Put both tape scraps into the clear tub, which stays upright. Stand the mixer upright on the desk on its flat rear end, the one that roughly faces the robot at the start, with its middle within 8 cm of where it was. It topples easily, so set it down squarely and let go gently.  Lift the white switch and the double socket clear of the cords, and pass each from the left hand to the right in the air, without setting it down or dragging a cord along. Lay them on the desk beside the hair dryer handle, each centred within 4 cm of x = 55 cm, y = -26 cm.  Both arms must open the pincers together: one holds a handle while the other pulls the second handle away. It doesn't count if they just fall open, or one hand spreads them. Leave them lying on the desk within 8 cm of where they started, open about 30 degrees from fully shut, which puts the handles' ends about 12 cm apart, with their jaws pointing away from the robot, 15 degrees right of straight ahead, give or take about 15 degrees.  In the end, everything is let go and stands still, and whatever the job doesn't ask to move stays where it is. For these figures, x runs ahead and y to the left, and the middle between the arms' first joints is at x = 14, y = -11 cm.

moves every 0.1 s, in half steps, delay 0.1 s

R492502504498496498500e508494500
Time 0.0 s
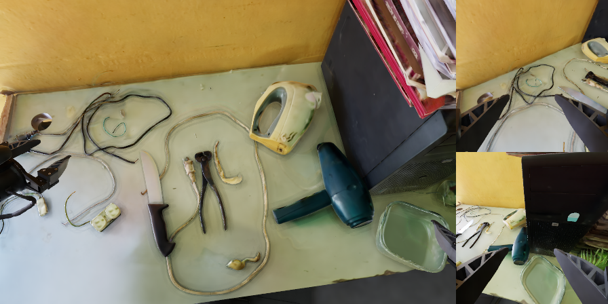C566 R596636281473557578595504530083e574638176 L398665324536556575589503455083e399643202

R471510516494482494500e528478500
R438522528489464491500e554458501
R408538529483450489500e573438508
R383558519477440491500e583422519
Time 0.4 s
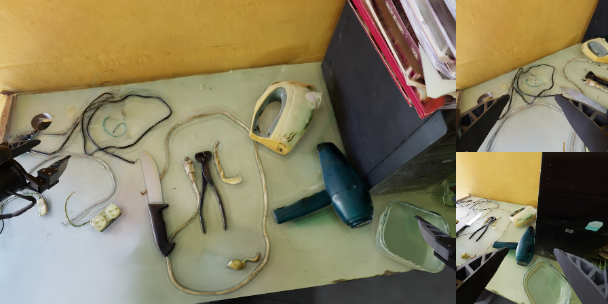C566 R587639285464562569589501546083e582632177 L398665324536556575589503455083e399643202

R364574500474434496500e588414533
R356586474470434500500e583410547
R359590448468438504500e573414558
R372584427466444508500e562424566
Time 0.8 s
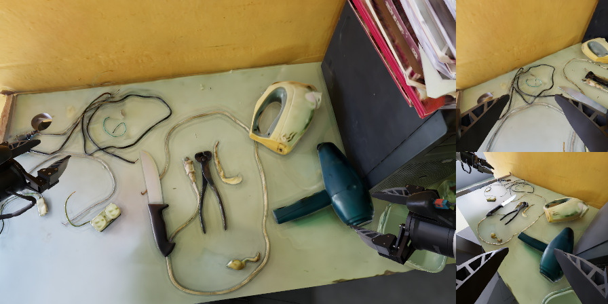C566 R560653284441573535559509580083e598615184 L398665324536556575589503455083e399643202

R395570420468454508500e548440567
R424552428474466508500e531458556
R453532451482480505500e518476537
R483514477492492502500e507490516
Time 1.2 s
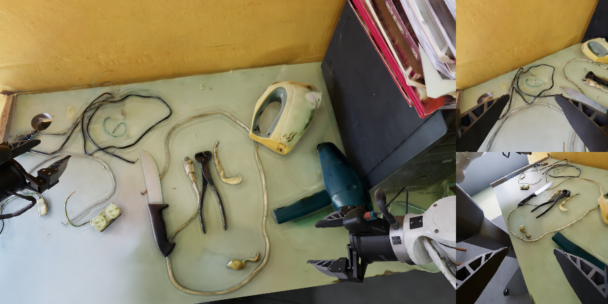C566 R541665271432573503533528590083e607604196 L398665324536556575589503455083e399643202

R496502494
hold
hold
hold
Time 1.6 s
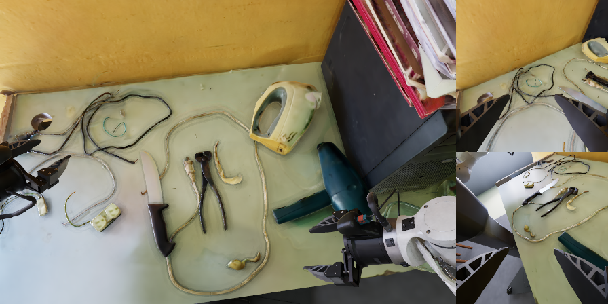C566 R539666269431572500531530590083e608603198 L398665324536556575589503455083e399643202

hold
R498502500e502498504
R492504504502494498500e507492516
R482506509506488496500e512486535
R473510514510484495500e517478551
R463512514512480495500e518470567
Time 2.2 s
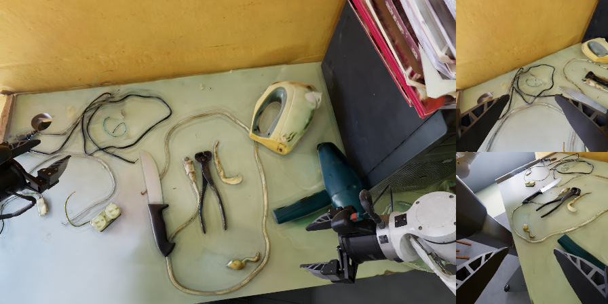C566 R537667271433574498527527593083e610600203 L398665324536556575589503455083e399643202

R455516511510476493500e515464581
R448518507510474493500e512458595
R444520505512472495500e502454602
R440524498512470495500e492450611
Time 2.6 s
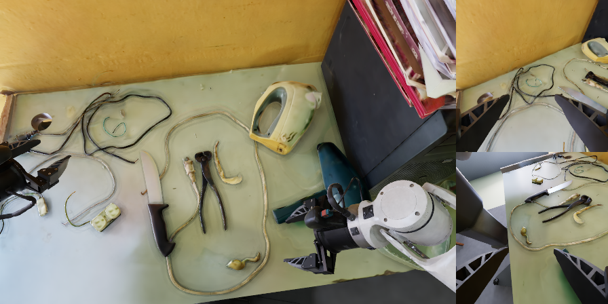C566 R528671274436577494512517598083e612593220 L398665324536556575589503455083e399643202

R444528493512470493500e481444615
R443528487510472495500e469444616
R449530481510474493500e455444613
R457532476508476494500e444446605
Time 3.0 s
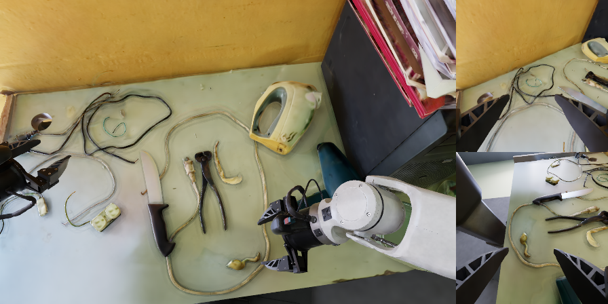C566 R516676273441580489492508599083e607582243 L398665324536556575589503455083e399643202

R462532472508478494500e434450600
R472534474508480494500e427452590
R480532473506482494500e422458579
R489530477506486492500e422464567
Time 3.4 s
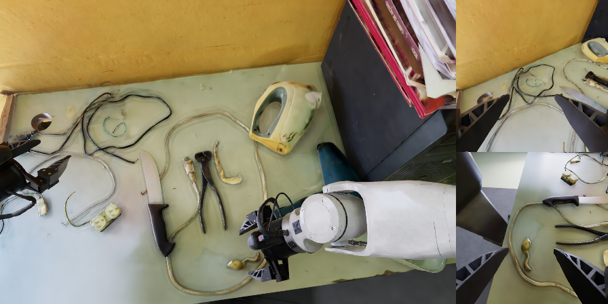C566 R508683269446583485478503597083e594572263 L398665324536556575589503455083e399643202

R493528480506488492500e427470554
R497524482504490494500e434476544
R501518486504492494500e444482531
R504514492504496494500e459486522
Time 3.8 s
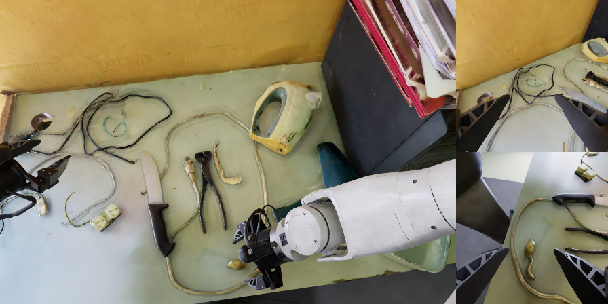C566 R506688265451586484470500595083e580566274 L398665324536556575589503455083e399643202

R502508494e475492512
R502502496e490496505
hold
hold
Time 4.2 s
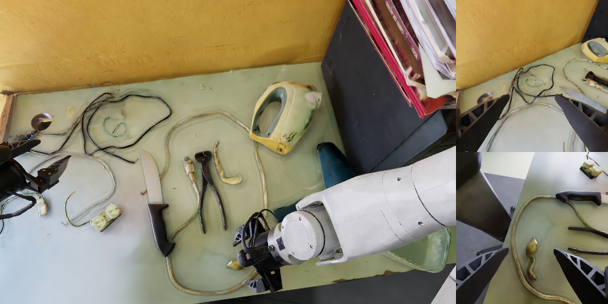C566 R506689265453587485469500595083e575565276 L398665324536556575589503455083e399643202

hold
hold
R498506500500500500460
R496512500500502500460
R494516498500504500471
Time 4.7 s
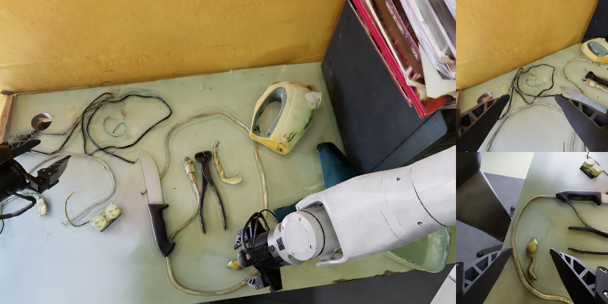C566 R506690265453587485469500595059e575565277 L398665324536556575589503455083e399643202

R494518498500504500490
R494522498498504500500
R492528498
R494524498500502500500
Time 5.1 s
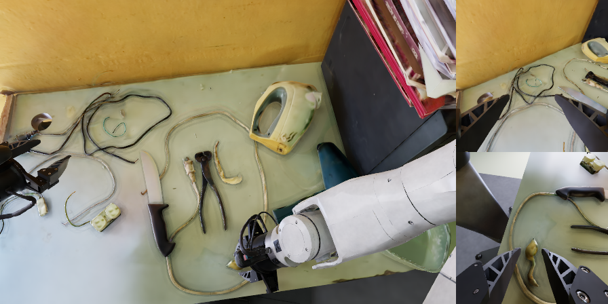C566 R505694264452587486472500596040e574569279 L398665324536556575589503455083e399643202

R494522498
R494524498
R494522498
R496516498
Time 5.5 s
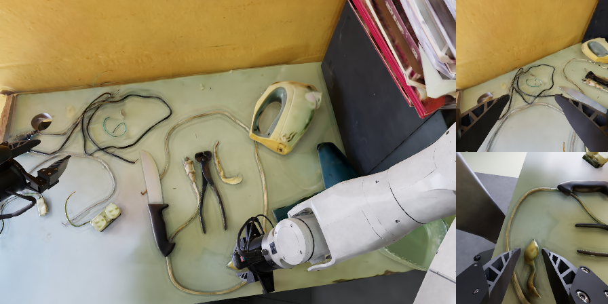C566 R504698264452587486473500596040e572573281 L398665324536556575589503455083e399643202

R496510500500500500460e484504509
R498504500500500500460e486498507
R502502500500500500475
R504502502500500500476
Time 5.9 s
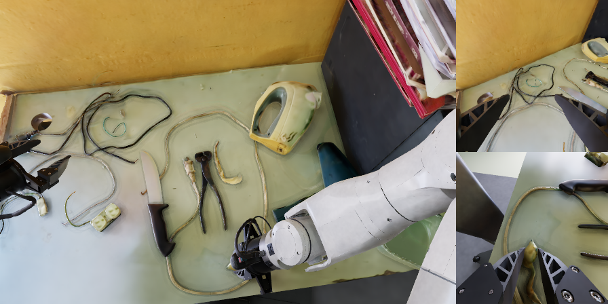C566 R503700264451586486473500596024e570575283 L398665324536556575589503455083e399643202

R504502502500500500476
R502502502500500498476
R502492502
R502482502
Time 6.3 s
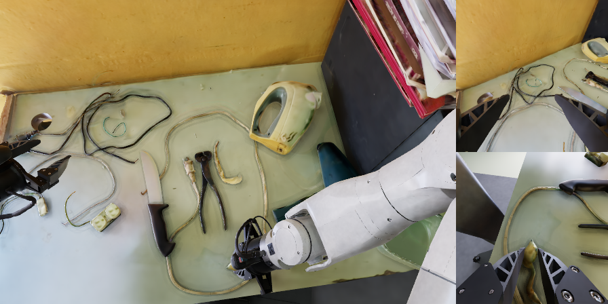C566 R503699264452587486473500596024e571574282 L398665324536556575589503455083e399643202

R498472500
R498468498
R498466500
R496468500
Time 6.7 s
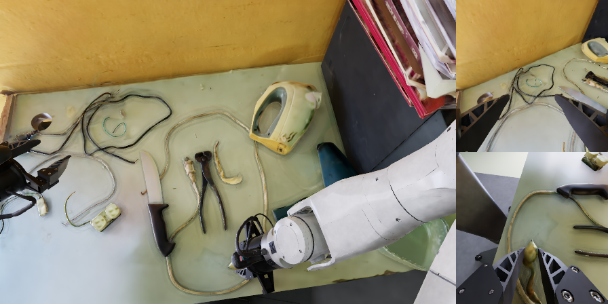C566 R504695264453587486473501596024e571570280 L398665324536556575589503455083e399643202

R496468500
R496466498
R496470500
R496484500
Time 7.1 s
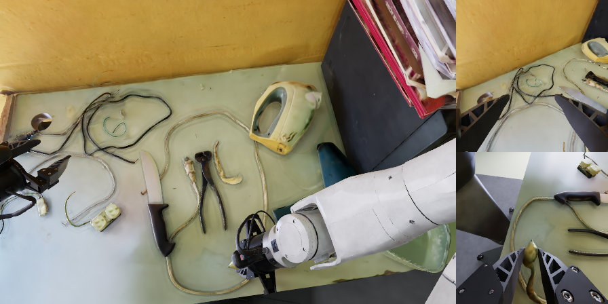C566 R504689264453587486473501596024e573565278 L398665324536556575589503455083e399643202

R496494500
R496498498
R496498498
R496498498
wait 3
R506500506e504496496
R529500518504500500490e505484490
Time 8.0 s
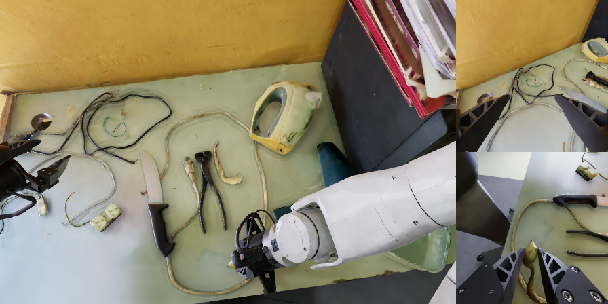C566 R503687264452587486473501596024e573563276 L398665324536556575589503455083e399643202

R562498540506498498490e509468477
R595494555508498494490e512454465
R622488563510498491490e514446457
R645476556507496490490e515442447
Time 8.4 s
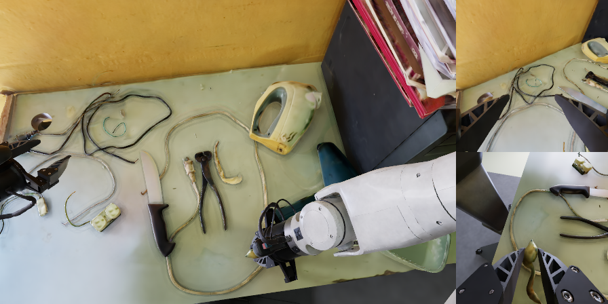C566 R517686271453587487470498595024e575556271 L398665324536556575589503455083e399643202

R663466545505494488490e516442439
R668456528503494488490e516446435
R665450508501496488490e514452435
R654448491497496488490e512460437
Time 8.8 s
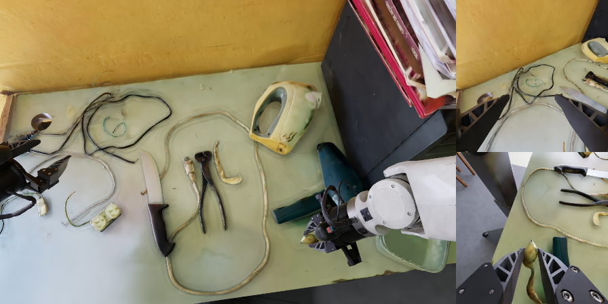C566 R548679276460590486464498593024e578546260 L398665324536556575589503455083e399643202

R631452478495498490490e511468445
R599462478498498492490e507476455
R561476484e504486472
R526490494e501494488
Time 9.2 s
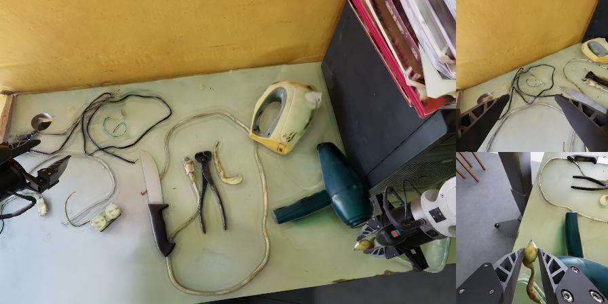C566 R571670272465592482462503592024e580540250 L398665324536556575589503455083e399643202

R510498499
R504498500
R504498502
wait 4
R541508524510516497490e517508487
R634526558529548490490e560530458
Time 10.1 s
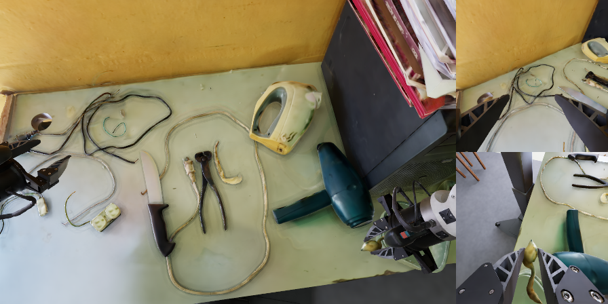C566 R574670273465592485464502593024e582541248 L398665324536556575589503455083e399643202

R714544556541568484490e588552435
R689540519531556484490e573550442
R592520495512526493490e532524472
R520504499504506500490
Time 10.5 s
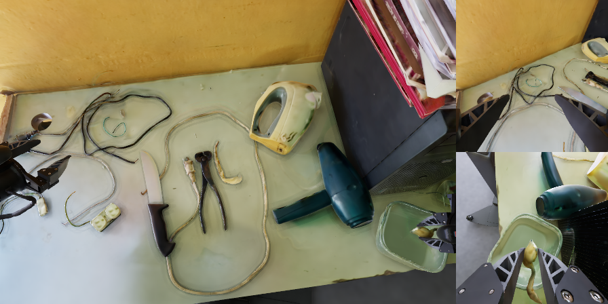C566 R606676280474595516498483598024e594548239 L398665324536556575589503455083e399643202

hold
hold
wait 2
R502512500
R504524498
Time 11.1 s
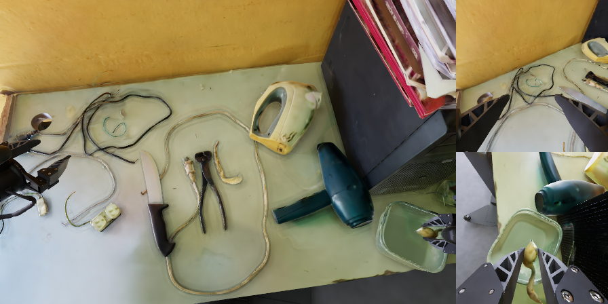C566 R608677280474595518500481598024e595549238 L398665324536556575589503455083e399643202

R504518498
R502518498
R504524500
R502518498
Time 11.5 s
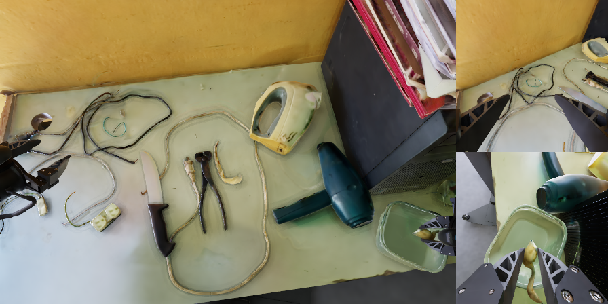C566 R608681280474595518500481598024e597552238 L398665324536556575589503455083e399643202

R502518500
R502526502
R500532500
R500530502
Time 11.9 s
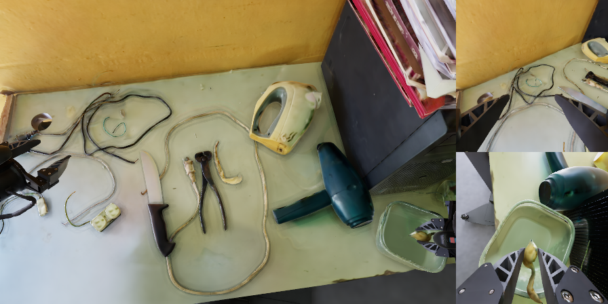C566 R609686280474595518500481598024e600555239 L398665324536556575589503455083e399643202

R500530502
R500520500
R498520500
R498524504
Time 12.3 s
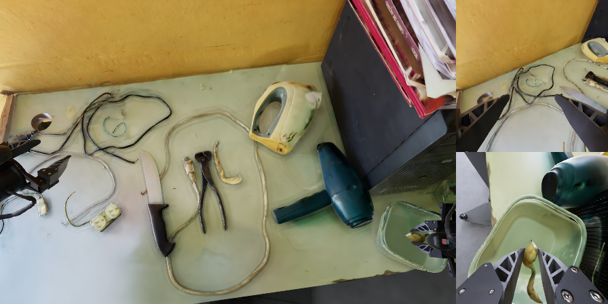C566 R609691280474595518500481598024e602560239 L398665324536556575589503455083e399643202

R496530502
R496528502
R498516502498500500514
R500504502500500500514
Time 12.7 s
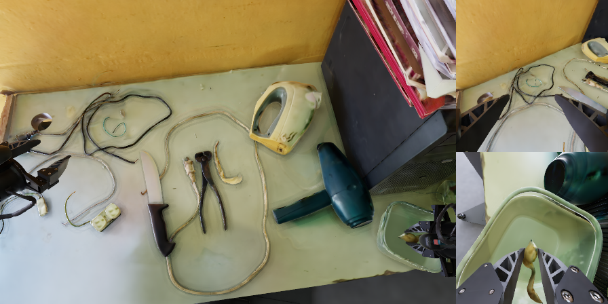C566 R608696280474595518500482598024e604564240 L398665324536556575589503455083e399643202

R500500502500500498512
hold
hold
hold
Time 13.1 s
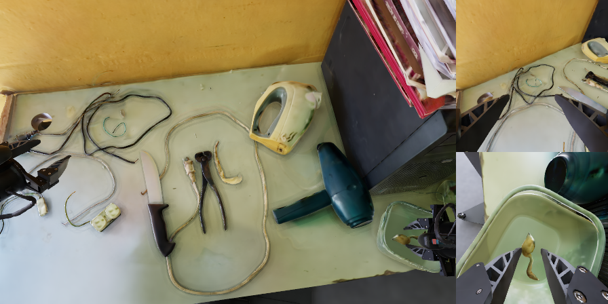C566 R608696280475595518500482598037e604564240 L398665324536556575589503455083e399643202

hold
R500488500
R500476498
R500470500
R500470500
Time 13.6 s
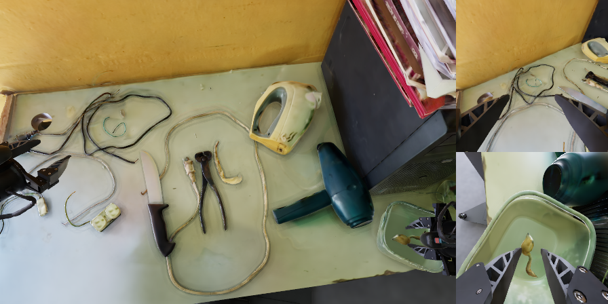C566 R608693280475595517499482598037e603561240 L398665324536556575589503455083e399643202

R500470500
R502470500
R502472500
R500472500
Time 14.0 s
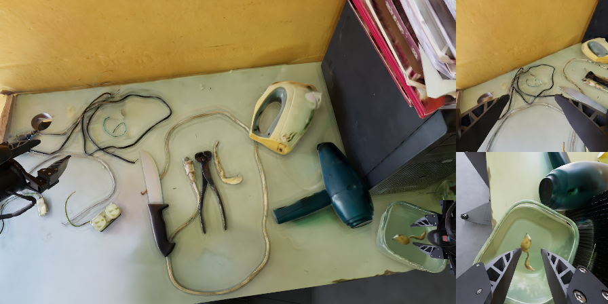C566 R608687281475595517499482598037e600556240 L398665324536556575589503455083e399643202

R500472498
R500470498
R502470500
R500470500
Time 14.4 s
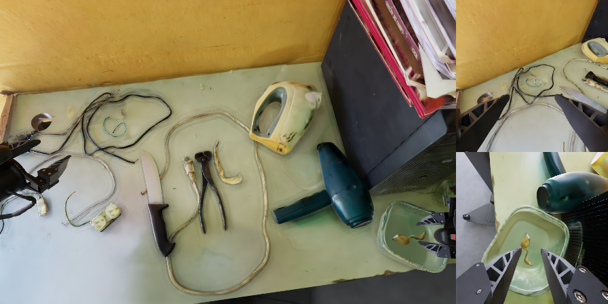C566 R608681280475595517499482598037e597552239 L398665324536556575589503455083e399643202

R500470500
R500472500
R502484500
R502496498
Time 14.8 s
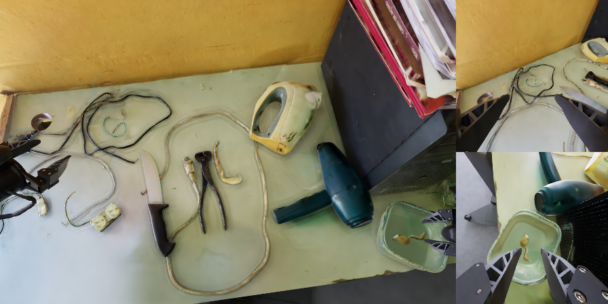C566 R608676281475595517499482598037e595548238 L398665324536556575589503455083e399643202

R500500498
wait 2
R484496505500494500500e494494504
R447488517498476496500e477482519
R395484528493450490500e454468539
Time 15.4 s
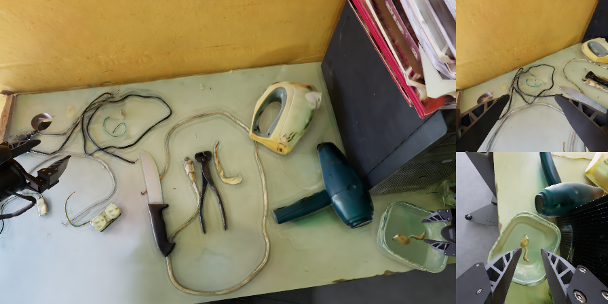C566 R605675281475595516495482598037e593546239 L398665324536556575589503455083e399643202

R351486521491430486500e433460554
R325494496487416487500e417462561
R324504464483412487500e412468563
R346510437483416489500e413478557
